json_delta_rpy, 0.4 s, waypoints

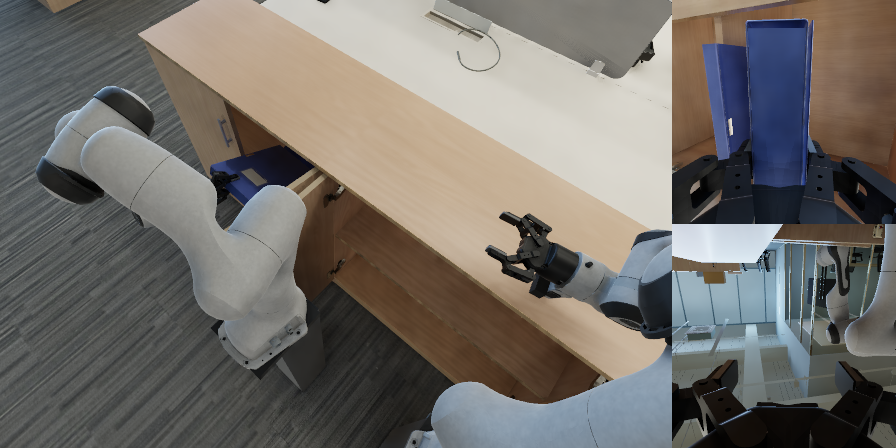R 389 -45 562, -20 97 12, -98 -21 1, 85. L 217 713 213, 91 -4 -42, 42 -2 91, 36. Camera -128 -54 1278, 37 33 -87, 67 -75 0

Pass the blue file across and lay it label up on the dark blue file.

{"right": {"position": {"x": 0.1, "y": 0.0, "z": -0.2}}, "left": {"position": {"x": 62.4, "y": -17.2, "z": -58.4}, "rotation": {"roll": -0.3, "pitch": -10.4, "yaw": 2.4}, "grip": 0.00}}
